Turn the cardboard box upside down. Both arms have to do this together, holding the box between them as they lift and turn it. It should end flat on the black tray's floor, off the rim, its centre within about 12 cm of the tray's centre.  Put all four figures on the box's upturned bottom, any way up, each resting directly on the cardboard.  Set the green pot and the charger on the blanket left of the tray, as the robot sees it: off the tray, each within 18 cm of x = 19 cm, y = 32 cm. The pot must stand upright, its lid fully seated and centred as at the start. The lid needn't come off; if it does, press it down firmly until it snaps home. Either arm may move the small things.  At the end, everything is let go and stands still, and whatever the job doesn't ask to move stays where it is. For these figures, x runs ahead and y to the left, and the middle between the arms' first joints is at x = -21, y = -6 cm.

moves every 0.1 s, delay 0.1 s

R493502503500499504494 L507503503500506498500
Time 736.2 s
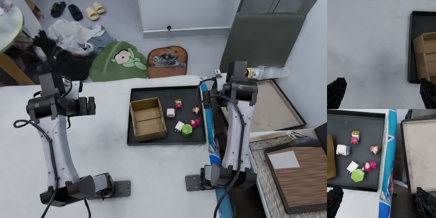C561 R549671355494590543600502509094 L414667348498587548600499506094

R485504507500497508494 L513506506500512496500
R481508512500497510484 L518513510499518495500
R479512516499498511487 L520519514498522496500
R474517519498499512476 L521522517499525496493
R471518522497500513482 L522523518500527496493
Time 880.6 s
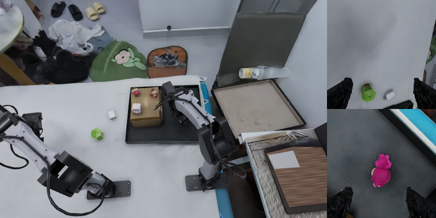C561 R520719364526594521564500423070 L363687334479589540491458590078

R511507505503501493500
R510506505503501493500
R510503505503501493500
R510500505503501493500
R510498505503501493500
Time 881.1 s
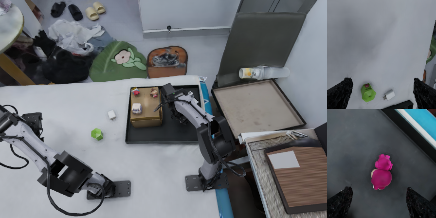C561 R520722364526594522564500423070 L363687334479589540491458590078

R511498504502501492500
R511498504502501492500
R511498504502501492500
R511497504502501492500
R511497504503501493500
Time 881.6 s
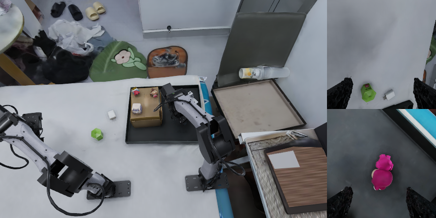C561 R520723364526594522564500423070 L363687334479589540491458590078

R511497504503501493500
R511496504503501493500
R511496504503501492500
R511496503502501492500
R511496503502501492500
R512497504502501493500
R512496504502501493500
R512496504502501492500
R512497504502501492500
R512496504502501492500
R512496504502501493500
R512496504503501493500
R512496504503501493500
R512496504502501493500
R512496503502501493500
R512496503502501492500
R512496503502501492500
R517502506503501491500
R522508508503500489500
R525517510503500488500
R525522511503500488500
R522522512504500489500
R519519512504500490500
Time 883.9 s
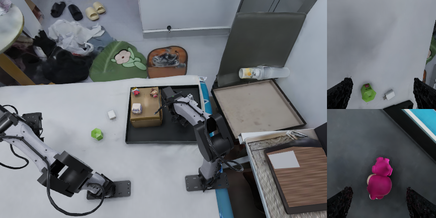C561 R522729364529593522564498423070 L363687334479589540491458590078

R516510512504499492500
R513508510504499492500
R512507508504500493500
R512507506503500492500
R511506505503500492500
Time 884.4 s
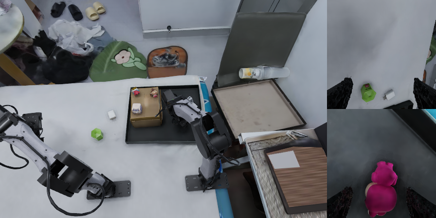C561 R522735365529593523564499423070 L363687334479589540491458590078

R510505505504500492500
R511503505504501493500
R511501505503501492495
R511498505503501492495
R511497505503501492492
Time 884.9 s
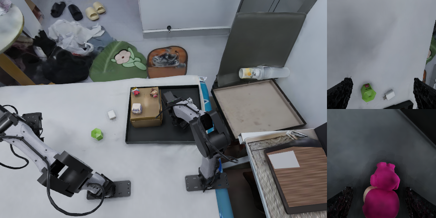C561 R522738365529593524564499423069 L363687334479589540491458590078

R511496505503501493492
R511496505503501493492
R511496505503501492492
R511496504503501492492
R511496504503501492492
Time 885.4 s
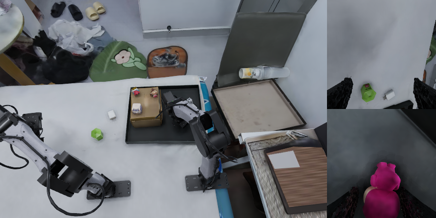C561 R522738365529593524564499423053 L363687334479589540491458590078

R511496504503501493492
R511497505503501493492
R512497505503501493492
R512497504502501492492
R512497504502501492492
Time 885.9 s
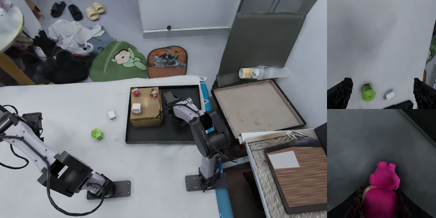C561 R522738365529593524564500423039 L363687334479589540491458590078

R512497504502501492492
R512497504502501492495
R512497504502501492495
R511500504502501493506
R509503503502501494500
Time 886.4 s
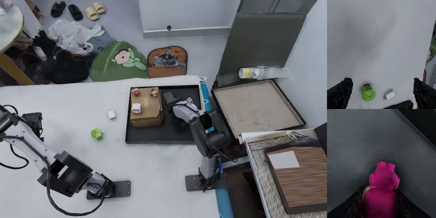C561 R522738366531592525564499423038 L363687334479589540491458590078

R507504502501501496500
R506504502501500497500
R506504501
R506504501
R506504500
R506504500
R506504500
R505504499
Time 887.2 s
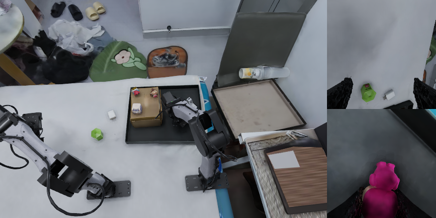C561 R523738366534591526564498423038 L363687334479589540491458590078

R505504499
R498487494497500503500
R491471489494499508500
R491452490495499508500
R492435492497499507500
R499424493499494505500
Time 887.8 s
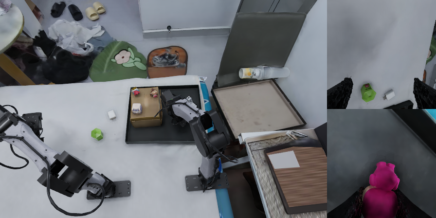C561 R522733365531592523565497424038 L363687334479589540491458590078

R506423491498488503500
R499434488497481501500
R491443487496475500500
R476459489495471500500
R465470492494469500500
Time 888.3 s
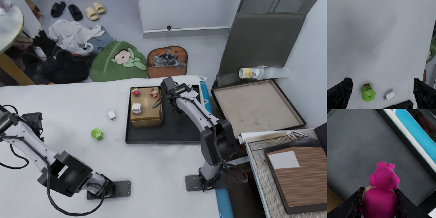C561 R520711367525593528575499434038 L363687334479589540491458590078

R456475495496468501500
R454479498496469501500
R454485502498472502500
R454488506500475503500
R459488507502478504500
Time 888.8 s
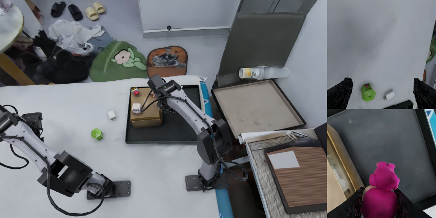C561 R504704368515593533593497464038 L363687334479589540491458590078

R456488510503477505500
R452487511503476506500
R457487511504480506500
R456487509504478506500
R456487508503476506500
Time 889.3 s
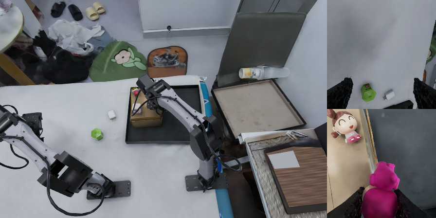C561 R490705370507594535599497487038 L363687334479589540491458590078

R460488505503475507500
R465490501504475508500
R478502501503483506500
R486512502503489504500
R490512503503494503500
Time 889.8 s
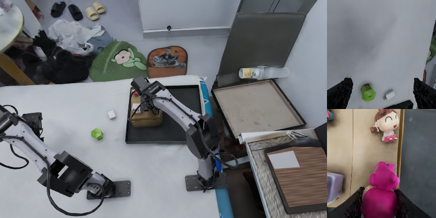C561 R482708370498594535600499509038 L363687334479589540491458590078

R491509506504496503500
R491505508505498503500
R493506508505498502500
R494504507504499501500
R494504506504498501500
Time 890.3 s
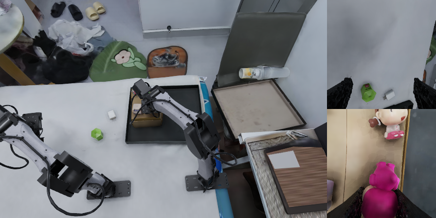C561 R482713371499593536600498510038 L363687334479589540491458590078

R494506505503498502500
R494509505502498502500
R494512505502498502500
R494515505501498502500
R494515505
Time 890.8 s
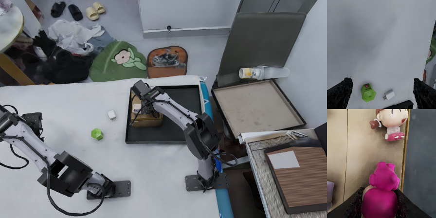C561 R482713371499593537599497510038 L363687334479589540491458590078

R494514505
R494514504
R494515504
R494514504
R494514505
R494514505
R494514504
R494504504
R494493505
R494493505500498502518
R494493504500498502518
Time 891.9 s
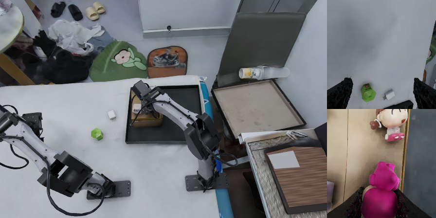C561 R482713371499592538599497510041 L363687334479589540491458590078

R498477499500498502511
R501458496
R501448497500498501500
R501446496498498500500
R505442492497498499500
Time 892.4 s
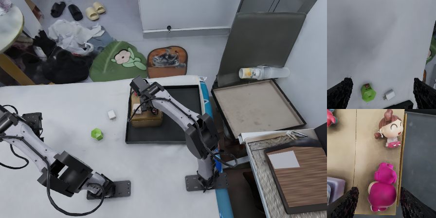C561 R481705372498592539599498510055 L363687334479589540491458590078

R509442488496499498500
R522448471497498499500
R533452457499498500500
R530472461
R519478474
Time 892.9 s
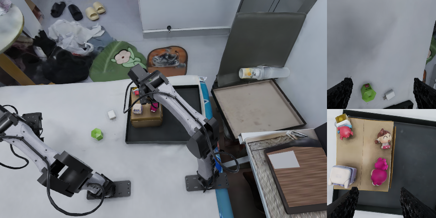C561 R484687368498592538599498510055 L363687334479589540491458590078

R507489487
R502499494
R500500496500499501500
R497496498502499503500
R496494499503499503500
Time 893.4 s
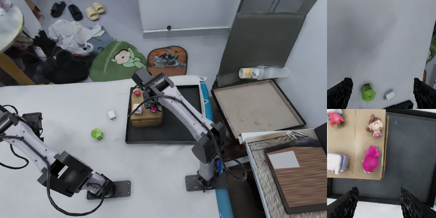C561 R488686363500593536599496510055 L363687334479589540491458590078

R496493499503499503500
R495491500503499504500
R496490501503499504500
R496489501503499504500
R496490501503499504500
R496489501503499504500
R496490501503499504500
R496490501503499504500
R496489501503499504500
R496489501503499504500
R496490501503499504500
R496490501503499504500
R496489501503499504500
R496489501503499504500
R496489501503499504500
R496490501503499504500
R496490501503499504500
R496490501503499504500
R496490500503499504500
R496490500503499504500
R497490500503499504500
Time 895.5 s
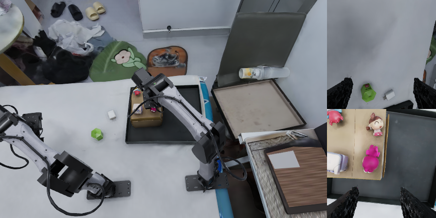C561 R487687363500593536599496510055 L363687334479589540491458590078

R497490499503499503500
R498491499502499503500
R498491499502499503500
R498491499502499503500
R498491498502499503500
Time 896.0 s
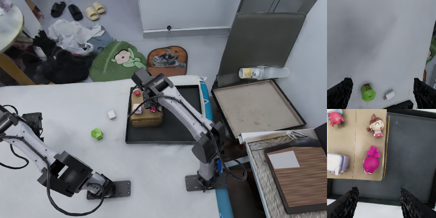C561 R487687364500593536599496510055 L363687334479589540491458590078

R498491498502499503500
R498491499502499503500
R498491499502499503500
R498491498502499503500
R498491498502499503500
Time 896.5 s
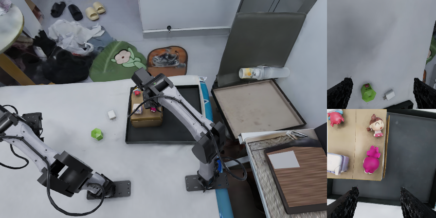C561 R487687364500593536599496510055 L363687334479589540491458590078

R498491499502499503500
R498491499502499503500
R498491498502499503500
R498491499502499503500
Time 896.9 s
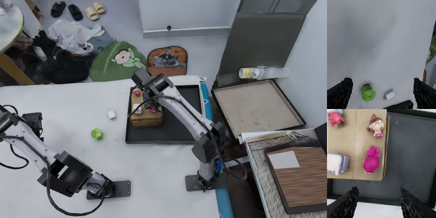C561 R487687364500593536599496510055 L363687334479589540491458590078

done
